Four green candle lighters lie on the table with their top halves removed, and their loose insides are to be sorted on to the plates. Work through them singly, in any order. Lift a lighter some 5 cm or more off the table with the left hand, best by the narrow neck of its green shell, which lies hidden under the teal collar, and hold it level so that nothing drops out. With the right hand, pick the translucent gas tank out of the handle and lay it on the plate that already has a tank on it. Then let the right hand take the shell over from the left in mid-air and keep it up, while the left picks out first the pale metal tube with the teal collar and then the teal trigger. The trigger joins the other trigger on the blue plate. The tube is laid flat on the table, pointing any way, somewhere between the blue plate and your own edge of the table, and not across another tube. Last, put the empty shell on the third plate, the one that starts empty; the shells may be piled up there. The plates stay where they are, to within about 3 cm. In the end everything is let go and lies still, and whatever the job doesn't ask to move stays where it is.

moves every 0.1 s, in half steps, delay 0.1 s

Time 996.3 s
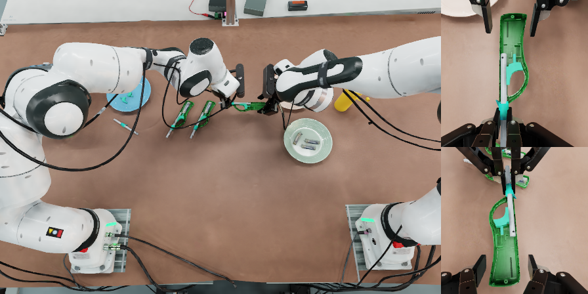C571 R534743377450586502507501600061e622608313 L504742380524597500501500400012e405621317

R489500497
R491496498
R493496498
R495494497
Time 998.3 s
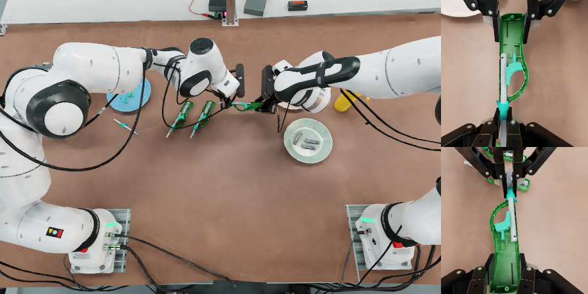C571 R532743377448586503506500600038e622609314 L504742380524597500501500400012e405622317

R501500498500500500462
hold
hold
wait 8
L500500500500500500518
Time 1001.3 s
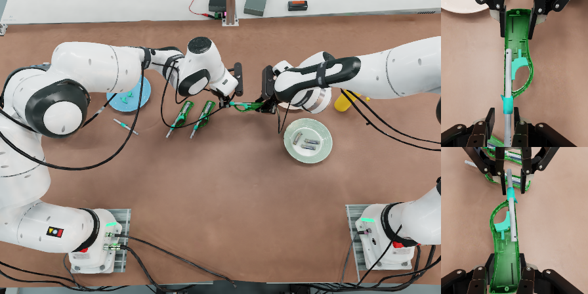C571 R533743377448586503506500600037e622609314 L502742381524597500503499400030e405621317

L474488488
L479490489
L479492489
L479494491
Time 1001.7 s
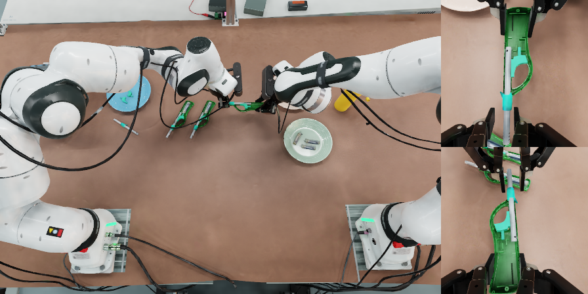C571 R533743377448586503506500600037e622609314 L502742380523597500504500400030e404620317

L479494491
L481492492
L486492495
L493494496
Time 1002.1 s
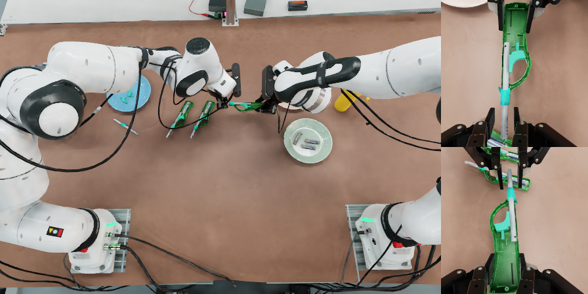C571 R533743377448586503506500600037e622609314 L499741379521598501504500400030e404619316

hold
hold
L504504501
L505504503
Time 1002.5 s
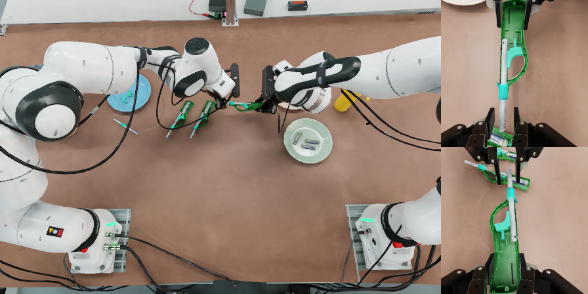C571 R533743377448586503506500600037e622609314 L498740379521598501504501400030e404618315

L505504503
L507504502
L507504502
L507504502
L507504502
L507504502
L507504502
L507502502
L507502504
L507500504
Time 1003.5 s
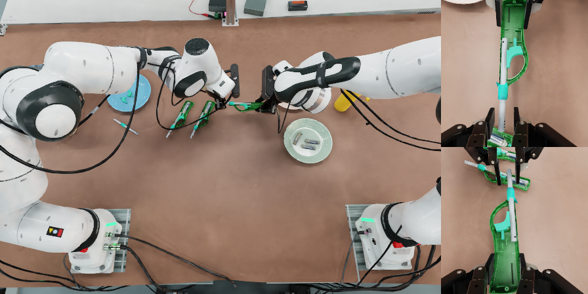C571 R533743377448586503506500600037e622609314 L498741379521598501504500400030e404618315

L505498503
L504498501
hold
hold
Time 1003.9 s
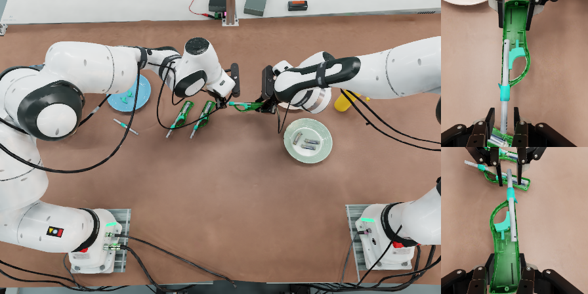C571 R533743377448586503506500600037e622609314 L499741380521598501504500400030e404618315

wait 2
L501500498499502498479
L501500498500502500479
L499500498498502501479
L499500498498502501494
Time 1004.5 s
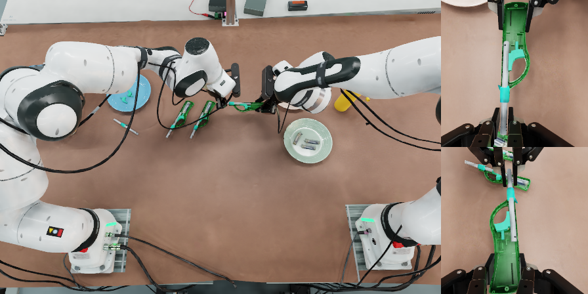C571 R533743377448586503506500600037e622609314 L499741379521598501504500400012e404618315

L498500501
hold
hold
hold
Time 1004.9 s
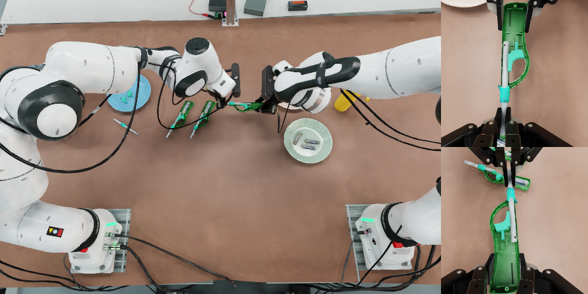C571 R533743377448586503506500600037e622609314 L499741379522598501504501400009e404618315

hold
hold
hold
L499500498500498500491
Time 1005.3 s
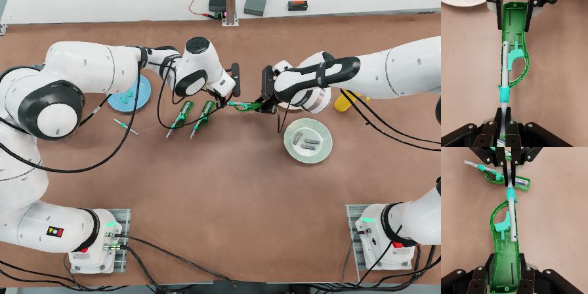C571 R533743377448586503506500600037e622609314 L499741380521598501503500400009e404619315

L499500498500498500491
L499500498500500500491
L499500498500500500492
L499500498500500500492
L499500498500500500492
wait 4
L496492499
L492484500
L473472499
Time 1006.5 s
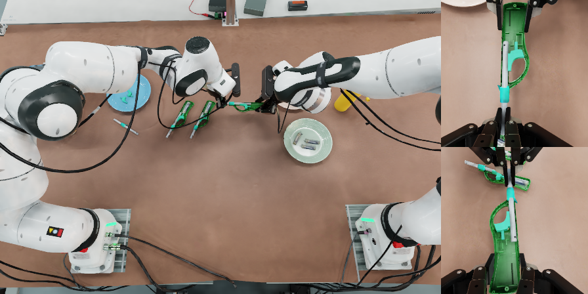C571 R533743377448586503506500600037e622609314 L499741379521598500503500400008e403618315

L456462497
L428456494
L405452485
L413460483
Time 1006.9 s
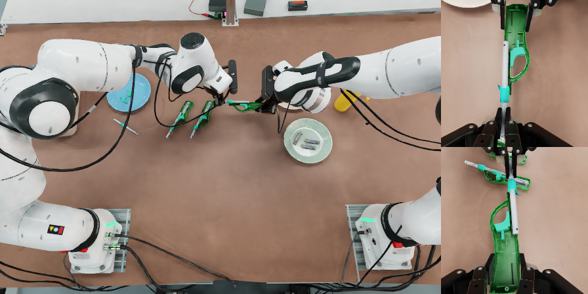C571 R533743377448586503506500600037e622609314 L496737380523597499504498400008e400616315

L405466477
L402472474
L398474473
L390478475506504500492
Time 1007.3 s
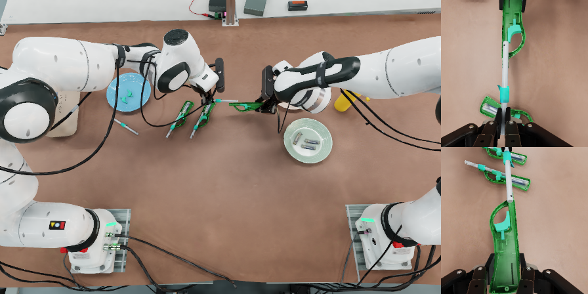C571 R533743377448586503506500600037e622609314 L484734378522597498504497400008e394610310

L386480476506510500492
L384482474506512500492
L412484480507510502492
L413486481507510502492
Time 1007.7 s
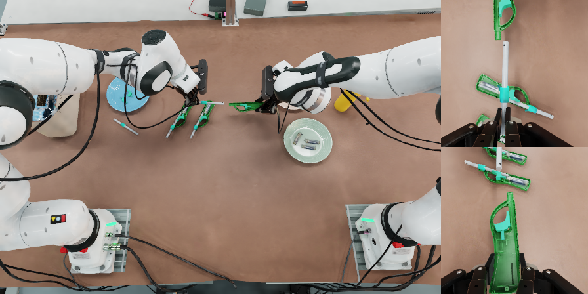C571 R533743377448586503506500600037e622609314 L470732375524597496499496400008e387604305

L412488480509512502492
L403490478506516500492
L417492482507512502492
L411494484507510502492
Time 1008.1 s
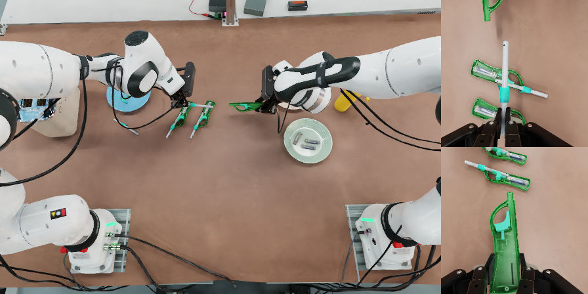C571 R533743377448586503506500600037e622609314 L460731373525597494492496400008e383601300

L409494482507512502492
L399496479509514502492
L417496482509510504492
L411498482508510506492
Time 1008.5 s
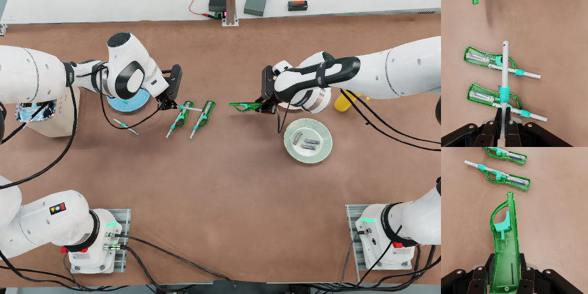C571 R533743377448586503506500600037e622609314 L449732371526596493485496401008e380598295

L408498481508512506492
L397500479507516504492
L415500483507512504492
L409502482506512507492
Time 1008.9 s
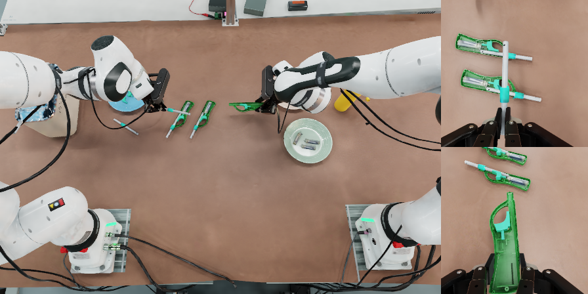C571 R533743377448586503506500600037e622609314 L438732369527596492479498402008e378596291

L408504479504512507492
L399506477504514507492
L416502480504510507492
L412506480504512507492
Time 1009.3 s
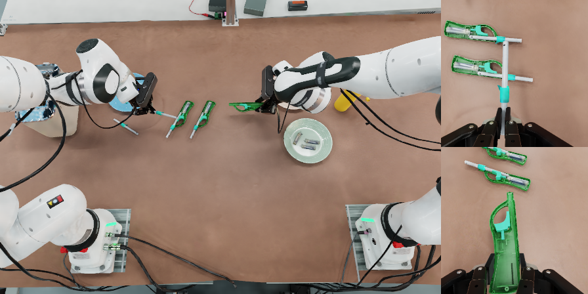C571 R533743377448586503506500600037e622609314 L425735366527596491472499404008e377595288

L410508478503514505492
L398512475503516505492
L414508479503510505492
L410512480503510505492
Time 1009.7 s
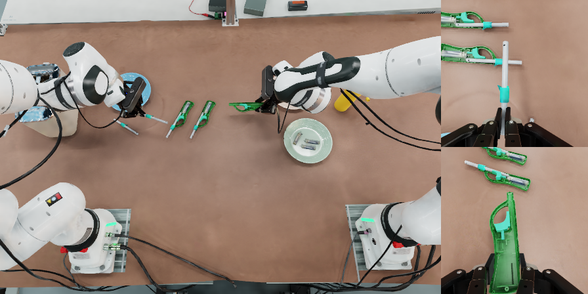C571 R533743377448586503506500600037e622609314 L414737364528596489465500406008e376594286

L410516478503512505492
L399522477503516505492
L416516480502512508492
L416524480502512508492
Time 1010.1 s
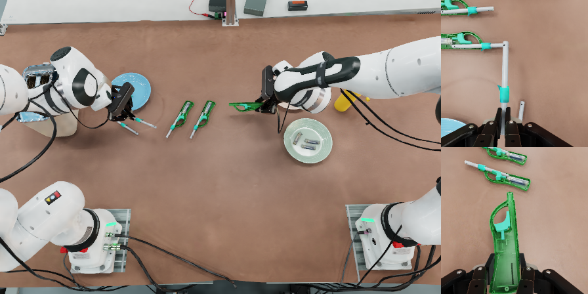C571 R533743377448586503506500600037e622609314 L405740362528595488460500408008e374594286

L414532481502514508492
L408540479502518506492
L410552480501516504492
L422560485502512501492
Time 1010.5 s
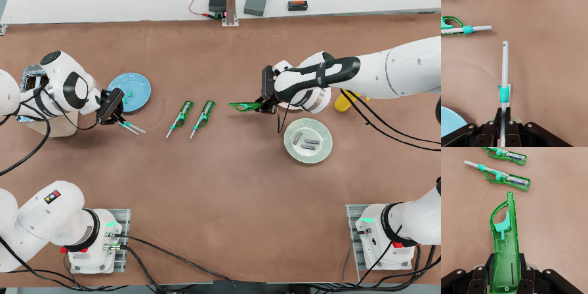C571 R533743377448586503506500600037e622609314 L394743359526596487455500411008e371595286

L437560489502508501492
L457548495502506501492
L468544496
L475538498
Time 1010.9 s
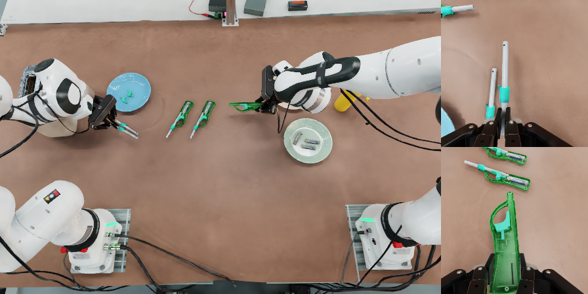C571 R533743377448586503506500600037e622609314 L386751357526595485452500412008e364598290

L475536500
L478534502
L480530503
L485528504
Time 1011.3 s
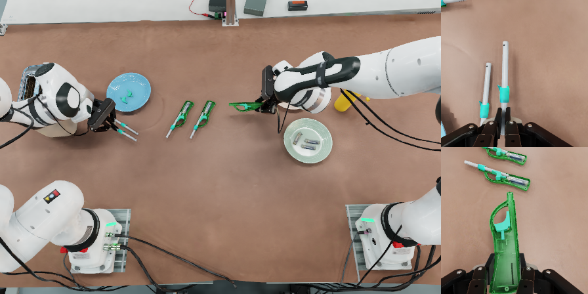C571 R533743377448586503506500600037e622609314 L384754356526595485451500413008e361600292

L487528505
L489528505
L489526507
L489520507
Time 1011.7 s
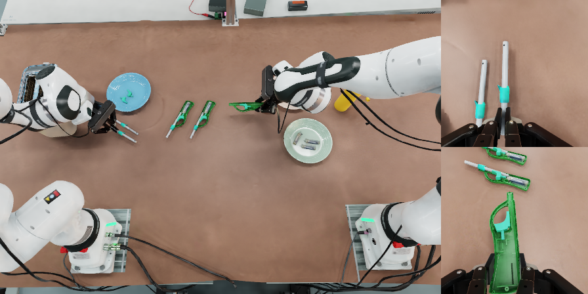C571 R533743377448586503506500600037e622609314 L384757356526595485451500413008e359601294

L490514509
L490510509502500506492
L490508509502500506492
L490506509502500506492
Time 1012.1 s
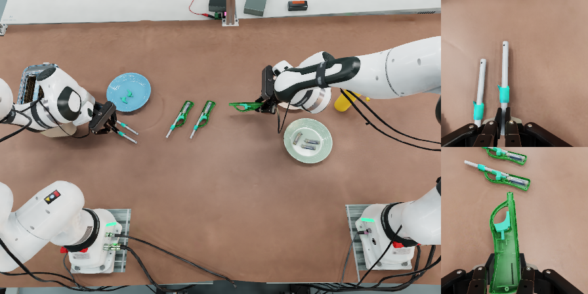C571 R533743377448586503506500600037e622609314 L384758356527595485450501413008e358602295

L489506507502500506492
L493506506
L497504505
L499504502
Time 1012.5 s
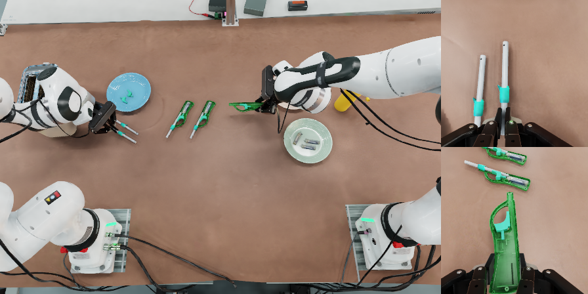C571 R533743377448586503506500600037e622609314 L382759357525596486450500413008e358602296

hold
hold
hold
hold
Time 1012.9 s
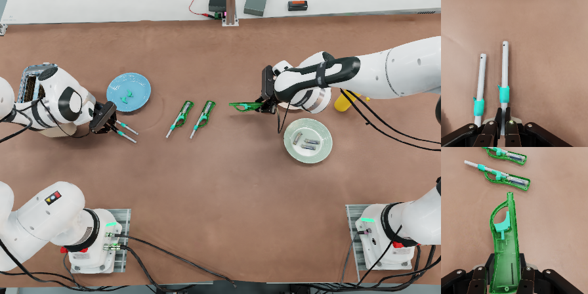C571 R533743377448586503506500600037e622609314 L382759357524596486450500413008e358602296

hold
L500498500500500500514
L500498500500500500511
L508478500500500500511
L517458502
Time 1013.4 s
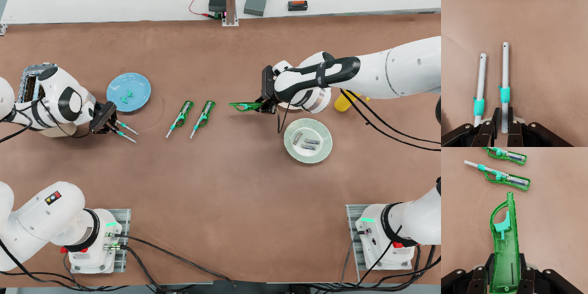C571 R533743377448586503506500600037e622609314 L382759357524596486450500413020e359602296

L547434504500498500526
L569416505500498500527
L581414502499496502527
L582422499497492503515
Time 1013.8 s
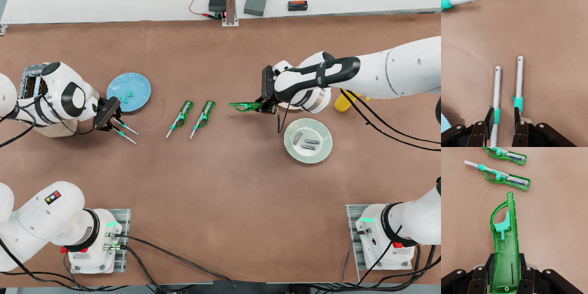C571 R533743377448586503506500600037e622609314 L390754360526596487451502413037e362600294

L582432497496490501500
L558452493496492501500
L563458496498490499500
L568462499497488497500
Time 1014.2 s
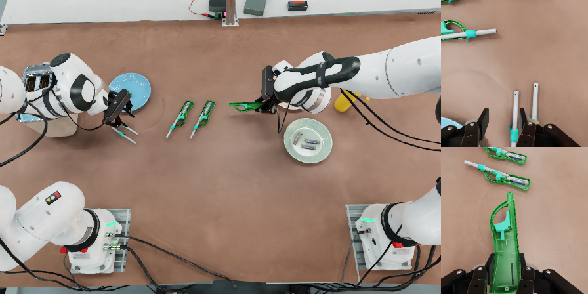C571 R533743377448586503506500600037e622609314 L402746362526596488454501411046e369597290

L583460501497486497500
L566464499497490497500
L570464500497490497500
L573464502497490497500
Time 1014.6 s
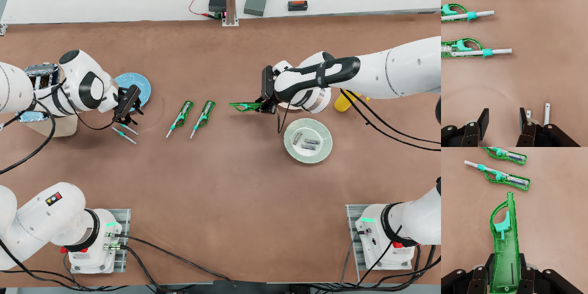C571 R533743377448586503506500600037e622609314 L414742363530595489459502409046e372596290

L583462503495488497500
L568466501496490499500
L575468501495490497500
L579470502497488495500
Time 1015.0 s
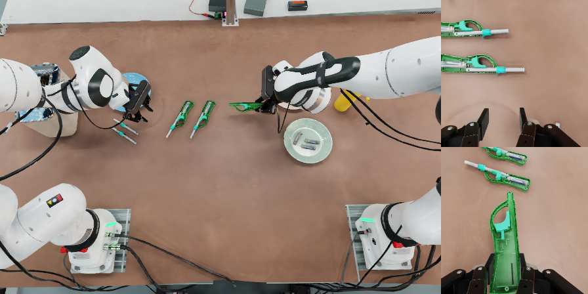C571 R533743377448586503506500600037e622609314 L424739365531595490463502407046e374596290

L590470503497486495500
L573474502497490495500
L580476504496490493500
L585478509498488492500
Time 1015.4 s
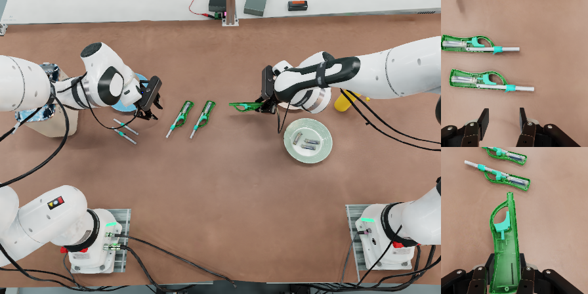C571 R533743377448586503506500600037e622609314 L436735366532594491468502405046e377596291

L598478510497486490500
L583484509497488490500
L585486509496488491500
L588486512496488491500
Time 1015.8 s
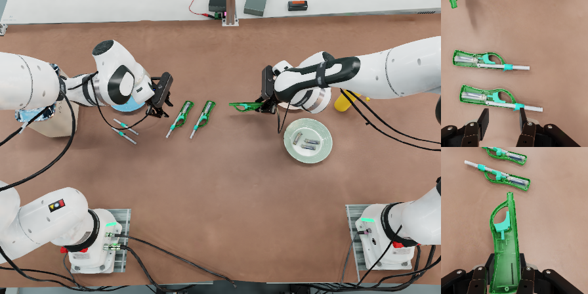C571 R533743377448586503506500600037e622609314 L447733367534594492473502404046e380597293

L597486516496486491500
L578490513498490492500
L578492515498490492500
L578492515498490492500
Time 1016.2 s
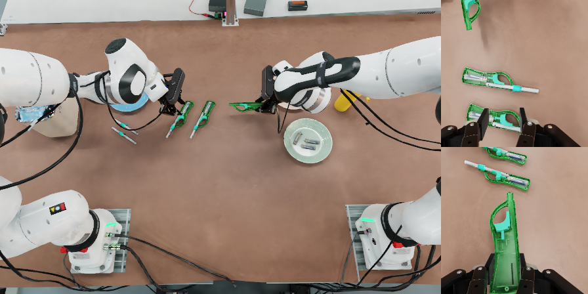C571 R533743377448586503506500600037e622609314 L458731368538592493478502402046e381598296

L589490518498488494500
L574492516498492494500
L578492515497492495500
L581494518497490495500
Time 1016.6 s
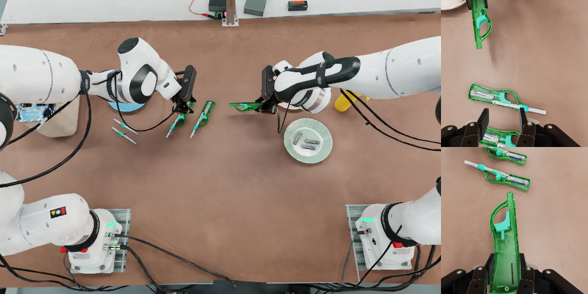C571 R533743377448586503506500600037e622609314 L470729370540591495483502401046e384601299

L590492520498488494500
L575494518498492494500
L581494516498492494500
L581494518498490494500
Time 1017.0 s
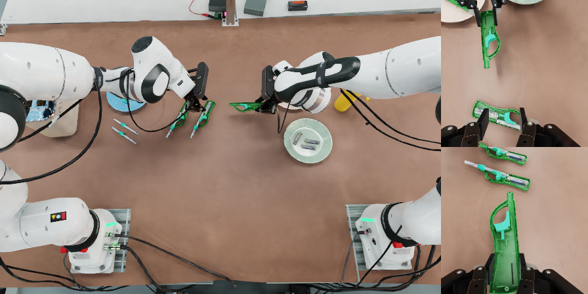C571 R533743377448586503506500600037e622609314 L481728371542591496488501401046e387603303

L592494521498488494500
L577494517498492494500
L581496516498492494500
L579498519498490494500
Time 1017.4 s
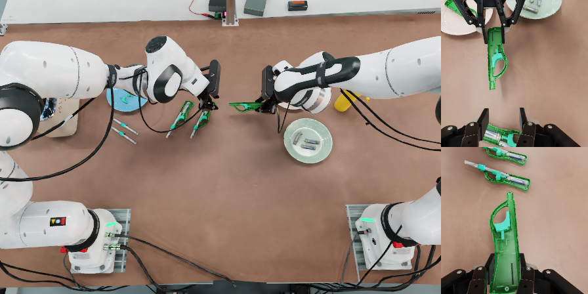C571 R533743377448586503506500600037e622609314 L494728373545589498493501400046e393607307

L578498521499490496500
L573498518499490496500
L564498516499492496500
L554498515499494496500
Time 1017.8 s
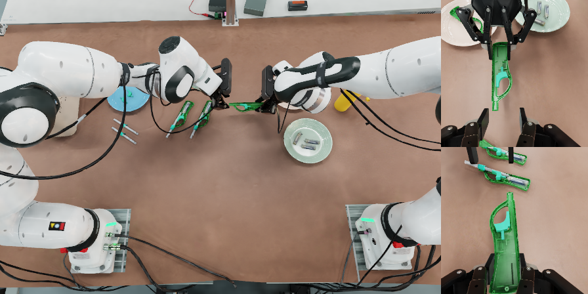C571 R533743377448586503506500600037e622609314 L503728374546589499498500400046e397610309

L543500514499494496500
L535500514
L528498511
L526498512
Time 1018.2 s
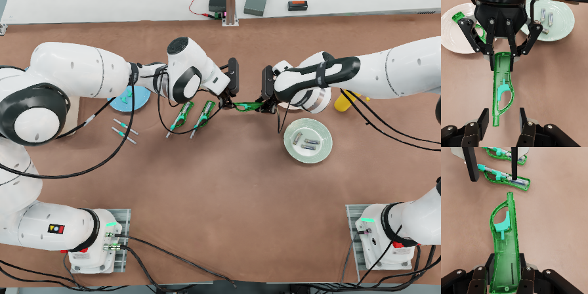C571 R533743377448586503506500600037e622609314 L510729375547588500500499400046e400613311

L525496510501496498500
L525496510
L523496509
L517496508
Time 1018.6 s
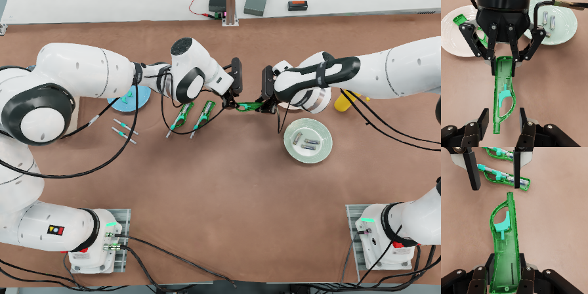C571 R533743377448586503506500600037e622609314 L513729375547588500502499400046e402614312

L512494507
L506494509
L506494509
L504494507
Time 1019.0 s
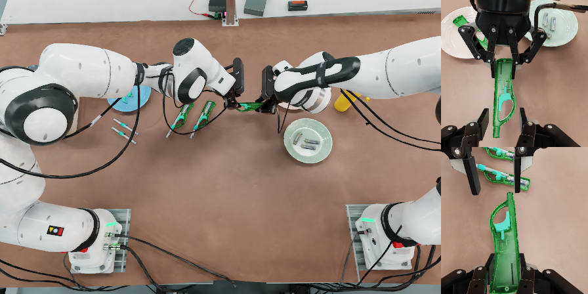C571 R533743377448586503506500600037e622609314 L513729376547588500502499400046e403615312

L506494507
L505494505
L505496503
hold
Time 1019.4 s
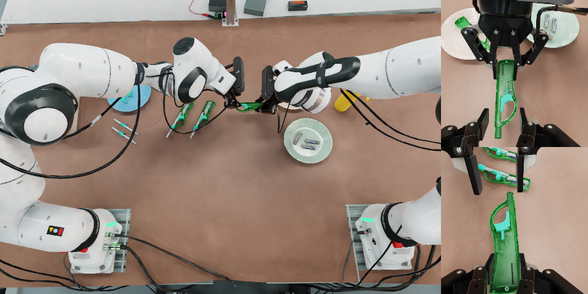C571 R533743377448586503506500600037e622609314 L514729376548588501502500400046e403615312

hold
hold
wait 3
L513514501
L525526502499498498500
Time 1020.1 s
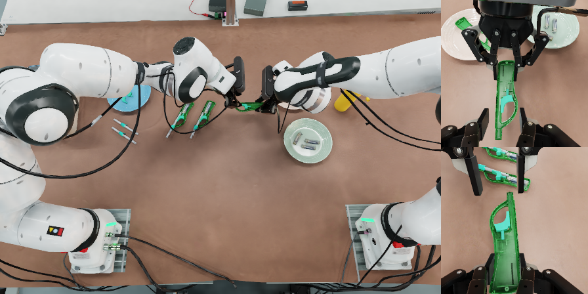C571 R533743377448586503506500600037e622609314 L514729376548588501502500400046e403615312

L533534500
L535536501
L530534503
L524528504
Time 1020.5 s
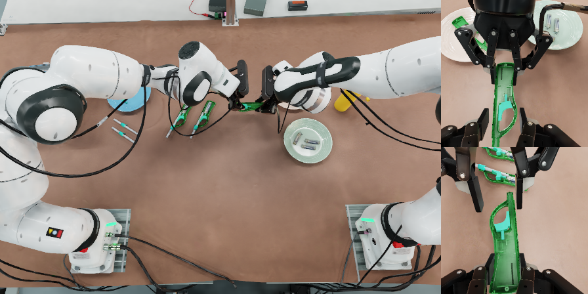C571 R533743377448586503506500600037e622609314 L518733376548588501503500400046e406618314

L518520506
L512514505
L509512504
L507512504
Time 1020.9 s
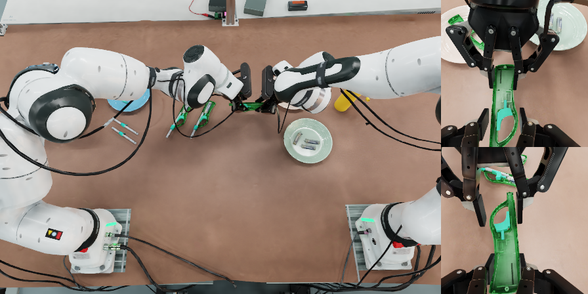C571 R533743377448586503506500600037e622609314 L521737376548588501503499400046e408621316

L507514502
L507512502
L507508502
L505502503
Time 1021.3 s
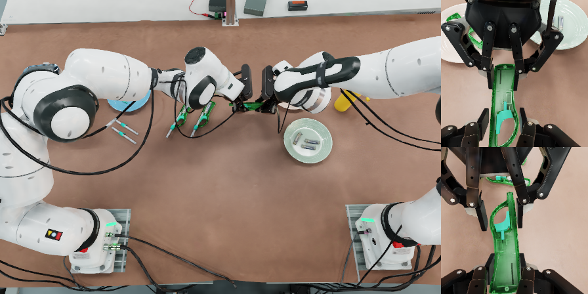C571 R533743377448586503506500600037e622609314 L521739376548588501503499400046e409623317

hold
hold
hold
hold
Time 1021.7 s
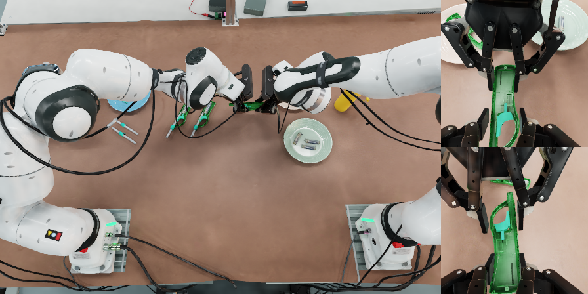C571 R533743377448586503506500600037e622609314 L522739377549587501503500400046e409623317

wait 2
L498500501499500498460
L498500499499500498460
L498500499499500498460
L498502499500500500469
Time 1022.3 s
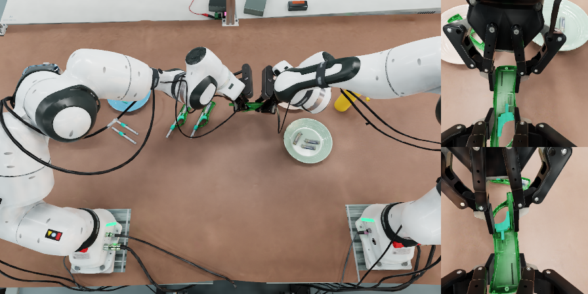C571 R533743377448586503506500600037e622609314 L522739377549587501503500400026e409623317

L497502497500500500478
L497502497500500500478
L497502497500500500478
hold
L497500497
hold
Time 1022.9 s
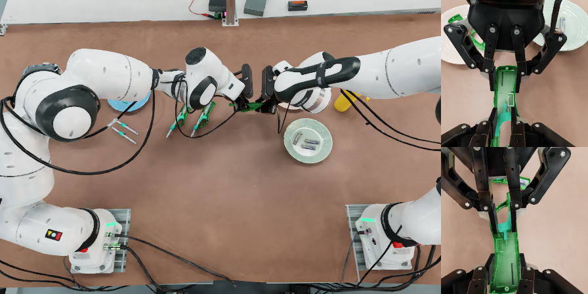C571 R533743377448586503506500600037e622609314 L522739377549587502503500400022e409623317

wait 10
L491488498
L484478500
L462466506
L445456512
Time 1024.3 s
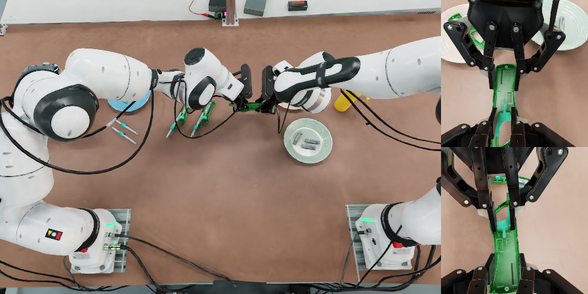C571 R533743377448586503506500600037e622609314 L521739377549587501504500400022e408622317

L424452518
L410454519
L419462515
L419468513500508500490
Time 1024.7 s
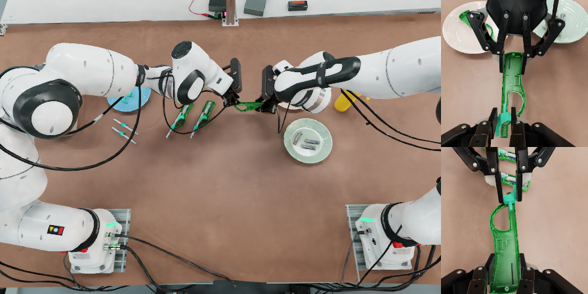C571 R533743377448586503506500600037e622609314 L510734380549587502504500400022e401618316

L421472512499514498490
L417474515498516499490
L439476514498512499490
L438478516499514498490
